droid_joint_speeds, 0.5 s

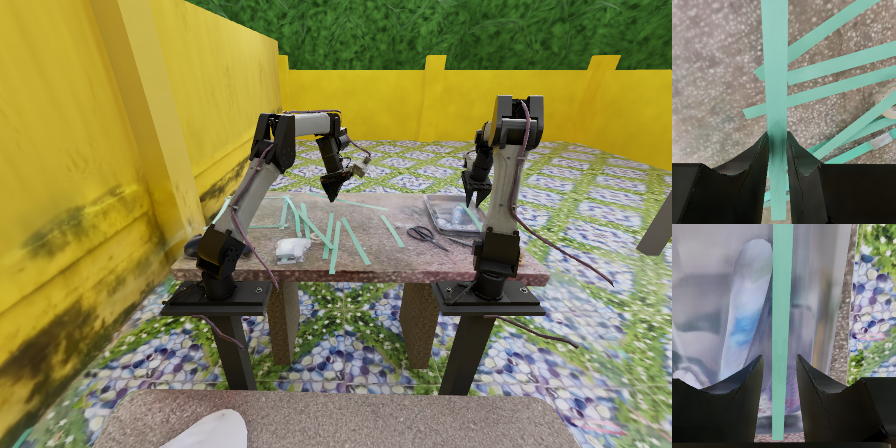R joints -19 121 96 -47 -4 -12, 423 -450 53, 31 -4 -95, -11 -99 1, 28. L joints -30 140 136 -84 19 79, 395 48 86, -14 -30 -94, -94 34 3, 14. Camera -501 42 469, 88 0 -48, 0 -100 0

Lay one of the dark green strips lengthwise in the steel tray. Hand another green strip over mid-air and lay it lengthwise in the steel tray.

[0.00, 0.01, 0.01, -0.01, 0.00, 0.00, 0.67, 0.00, 0.00, -0.01, 0.02, 0.00, 0.00, 1.00]
